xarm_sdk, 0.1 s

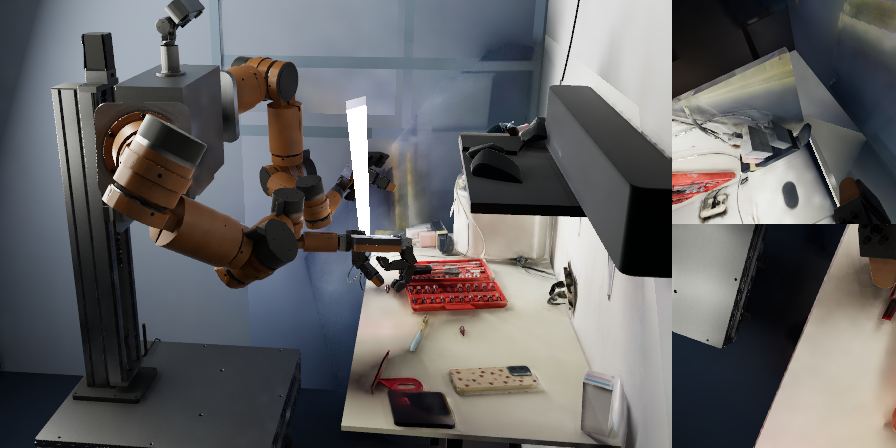R 463 12 15, 6 -4 -100, -93 35 -7, 30, tips -95 -78 144, -90 -106 145, -67 -124 142, -38 -91 41, -19 -109 34. L 427 506 133, 93 -2 -36, -10 95 -30, 151, tips -94 46 167, -183 207 116, -159 231 111, -37 91 43, -19 109 34. Camera 519 -1836 857, -10 93 -34, 99 11 0
right.set_servo_cartesian([462.6, 11.7, 15.5, -175.9, -0.8, -110.6])
right.set_gripper_position(172)
right.move_thumb(-95.1, -78.5, 144.3)
right.move_index(-90.5, -106.3, 144.7)
right.move_middle(-67.4, -123.9, 142.1)
right.move_ring(-37.9, -90.7, 41.3)
right.move_little(-19.1, -109.0, 34.2)
left.set_servo_cartesian([426.9, 505.7, 132.6, -140.2, 62.4, -137.7])
left.set_gripper_position(850)
left.move_thumb(-94.1, 46.0, 167.0)
left.move_index(-182.8, 207.4, 115.5)
left.move_middle(-159.2, 231.3, 111.3)
left.move_ring(-36.9, 90.6, 42.6)
left.move_little(-18.7, 109.3, 34.3)

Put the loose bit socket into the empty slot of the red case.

right.set_servo_cartesian([460.7, 11.7, 13.6, -175.9, -0.8, -110.6])
right.set_gripper_position(168)
right.move_thumb(-95.1, -77.9, 144.9)
right.move_index(-90.1, -105.7, 144.2)
right.move_ring(-38.0, -90.7, 41.3)
right.move_little(-19.1, -109.0, 34.3)
left.move_thumb(-94.1, 46.2, 166.9)
left.move_index(-182.9, 207.4, 115.5)
left.move_ring(-37.4, 90.9, 41.8)
left.move_little(-18.8, 109.4, 34.2)
